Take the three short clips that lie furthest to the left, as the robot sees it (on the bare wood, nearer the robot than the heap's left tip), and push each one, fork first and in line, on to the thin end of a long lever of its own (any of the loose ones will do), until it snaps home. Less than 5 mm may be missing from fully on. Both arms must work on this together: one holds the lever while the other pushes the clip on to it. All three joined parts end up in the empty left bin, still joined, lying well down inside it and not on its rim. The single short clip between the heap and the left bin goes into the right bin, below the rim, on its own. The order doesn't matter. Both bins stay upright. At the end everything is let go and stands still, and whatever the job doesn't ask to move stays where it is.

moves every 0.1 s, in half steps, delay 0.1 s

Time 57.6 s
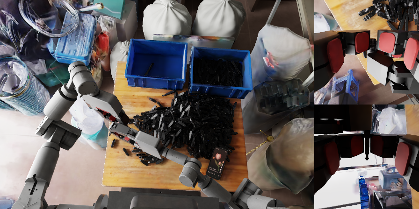C566 R444789352412518544516598491002e591782258 L450791362517598493586482452002e395722329

R483502508
R485502507
R489502506
R494502505
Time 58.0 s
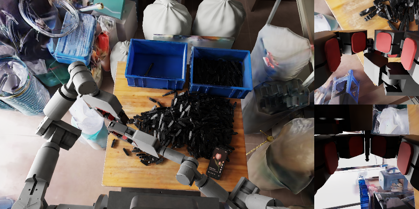C566 R441790353412518544516598491002e588781259 L449792362516598493586482452002e395722329

R497500502
hold
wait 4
L505498496
L509498495
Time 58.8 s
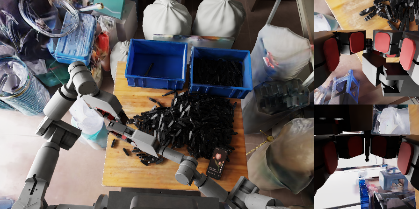C566 R440790353412518544516598490002e588781260 L449791362516598493586482452002e395722329

L506498498500500500540
L502500499500500500540
L500500500500500500540
L500498500500500500540
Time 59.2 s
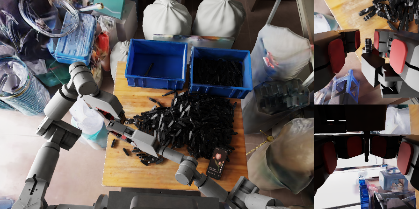C566 R440789353412518544516598491002e588781260 L450791362516598493586482452055e395722329

L500498500500500500540
L500498500500500500526
L499482506500500500510
L499466511
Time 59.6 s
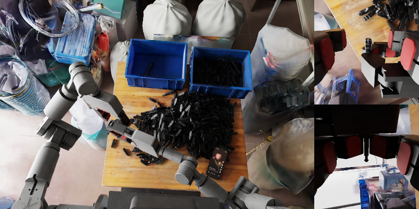C566 R440789353412518544516598491002e588781260 L450791362516598493586482452106e396721329

L490446520e518454506
L481434528e519438505
R512498493 L454442539
R525496483 L429456543
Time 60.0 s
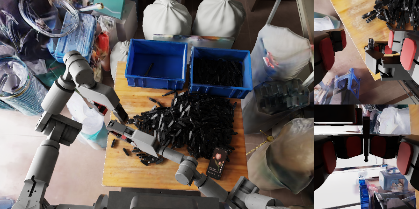C566 R440789353412518544516598491002e589781259 L447780366516598492585482451106e399713330

R546494484e530514474 L432468540
R564490488e546514477 L443486527506498501500e526512497
R539498492 L471494515
R512500499 L490498503
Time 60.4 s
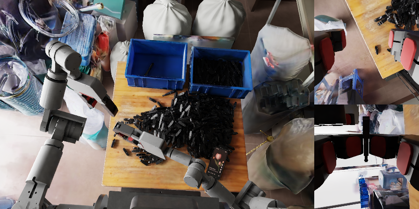C566 R449787351412518544516598492002e595783256 L434775374516599495586484452106e403711330

hold
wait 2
R525500529 L495498494499516498500
R550498557 L490498487499530498500
R559498578 L484504470504556499500
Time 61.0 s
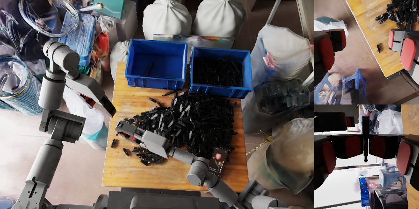C566 R453787353412518544515598491002e599782259 L433774373516598495582483445106e402712330

R560500593 L476510453510578500500
R553500588 L473514445513586500500
R549498586 L470516442513588500500e431534490
R536498563e541458559 L472516441513590500500e421524486
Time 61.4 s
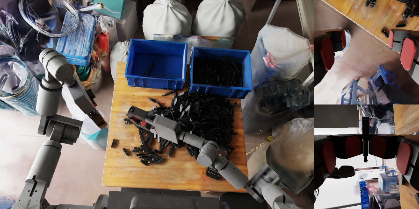C566 R465787373412518544515598491002e611776275 L428776363513599494539489408106e397718329

R522496538e528470539 L473514440511590501500
R512496519e511486517 L483508465506550501500e457506490
R504500505 L499518476506552501500e460502491
Re500500500 L503516485504540499500e469498493
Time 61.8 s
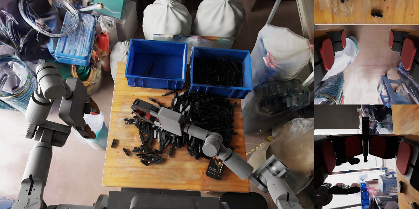C566 R469786380412518544515598491002e616771283 L423779354510599495486497401106e385722327

L506518478506552501500
L523532477508578501500
L538544480508590501500e490506497
L543546484508590501500e492502499
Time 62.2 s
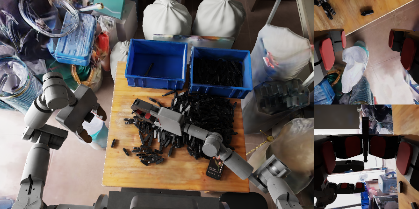C566 R469786380412518544515598491002e616771283 L427785350507600496441501419106e382724326

L544546481507592502500
L542548482505592503500
L543548484505590503500
L542548485505584503500e518512504
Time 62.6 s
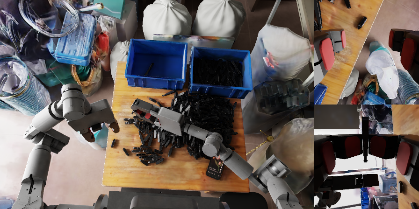C566 R469786380412518544515598491002e616771283 L435795346503600497403503476106e383726326

L542548485505580503500e518514501
L527550492504554502500
L515554496501532502500
L508542497500514500500
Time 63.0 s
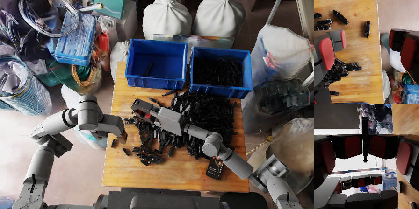C566 R469786380412518544515598491002e616771283 L443805343501600500403501525106e387731326

L502530499
L500514500e506520495
Le509514498
hold
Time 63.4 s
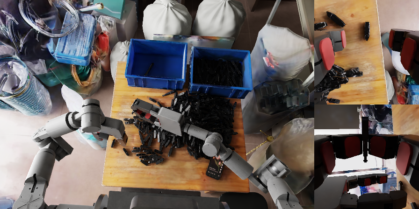C566 R469786380412518544515598491002e616771283 L443811343500600499404501528106e387735325

hold
hold
L501502502500500500494
L502504503498500501494
L502502503500502503488
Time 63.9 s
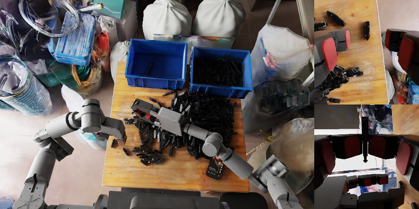C566 R469786380412518544515598491002e616771283 L443811343500600499404501528097e387735325

L502502503501502502488
L501506502500500500488
L500508500500500500488
L500508500
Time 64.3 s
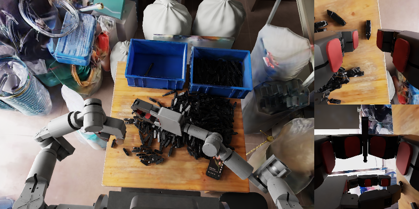C566 R469786380412518544515598491002e616771283 L444811344500600499404500529063e389736325

L500510500500500500488e505518493
L501512502500500500490e507520492
L498514501500500500512
L500516500500500500492
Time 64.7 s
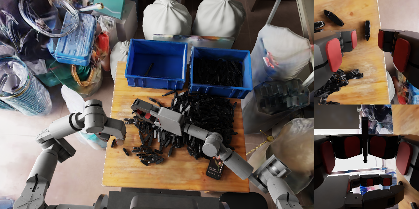C566 R469786380412518544515598491002e616771283 L443814344499600499404500529058e389738324

L500516500
L500514500500500500512
L500514500
L500512500e507520492
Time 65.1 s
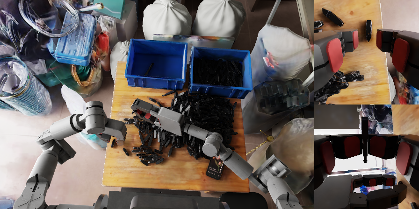C566 R469786380412518544515598491002e616771283 L444817344500600499404500529046e389740323

L500510500500500500510e507520492
L500508500500500500505
L500504500
L500504500500500500506
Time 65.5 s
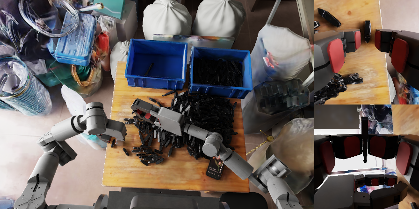C566 R469786380412518544515598491002e616771283 L443819343499600499404500529044e389743322

L500504500500500500509
hold
hold
L501500502500500500505
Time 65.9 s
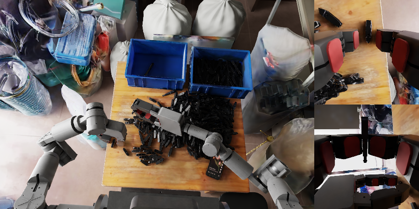C566 R469786380412518544515598491002e616771283 L444819343500600499404500530052e389743322

hold
hold
hold
hold
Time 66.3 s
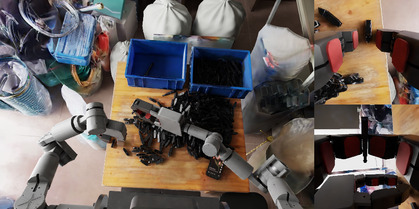C566 R469786380412518544515598491002e616771283 L444819344500600499404500529052e389743322

hold
hold
L499500498500500500506
hold
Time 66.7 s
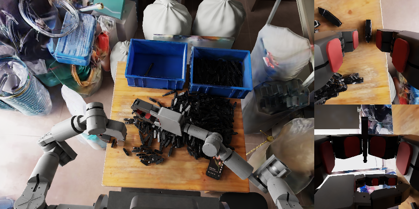C566 R469786380412518544515598491002e616771283 L444819344500600500404500529053e389743322

hold
hold
L500500500500498500508
hold
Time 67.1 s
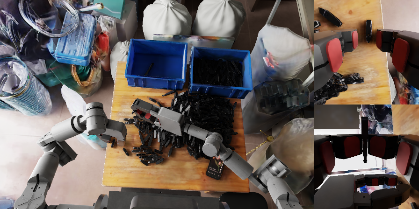C566 R469786380412518544515598491002e616771283 L444819344500600500404500530053e389743322

hold
L500502500500500500506
L502502499500500500508
hold
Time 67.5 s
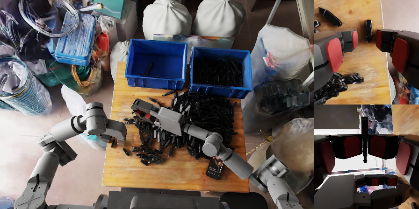C566 R469786380412518544515598491002e616771283 L444819344500600500404500529050e389743322

L500502500
hold
L502504499
hold
